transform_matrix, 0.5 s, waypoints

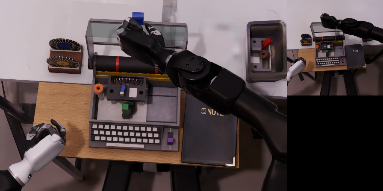R 617 -20 294, 75 2 -66, -1 100 1, 43, tips -29 87 162, -32 149 176, -34 100 113, -51 109 108, -69 116 101. L 416 211 158, 90 26 -36, 28 -96 0, 18, tips -11 113 151, -9 161 146, 8 124 97, 22 122 94, 44 125 93. Camera 157 -28 1267, 28 -1 -96, -2 -100 0
right matrix: -0.660 -0.015 0.751 0.617 -0.002 1.000 0.018 -0.020 -0.751 0.010 -0.660 0.294; gripper: 0.043; thumb: -0.029 0.087 0.162; index: -0.032 0.149 0.176; middle: -0.034 0.100 0.113; ring: -0.051 0.109 0.108; little: -0.069 0.116 0.101
left matrix: 0.345 0.275 0.897 0.416 0.097 -0.961 0.257 0.211 0.934 -0.001 -0.359 0.158; gripper: 0.018; thumb: -0.011 0.113 0.151; index: -0.009 0.161 0.146; middle: 0.008 0.124 0.097; ring: 0.022 0.122 0.094; little: 0.044 0.125 0.093

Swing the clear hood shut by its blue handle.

right matrix: -0.643 0.071 0.762 0.636 0.052 0.997 -0.049 -0.022 -0.764 0.008 -0.645 0.280; gripper: 0.050; thumb: -0.029 0.088 0.162; index: -0.032 0.148 0.176
left matrix: 0.345 0.275 0.897 0.416 0.098 -0.961 0.257 0.211 0.934 -0.001 -0.359 0.158; gripper: 0.024; index: -0.009 0.160 0.146
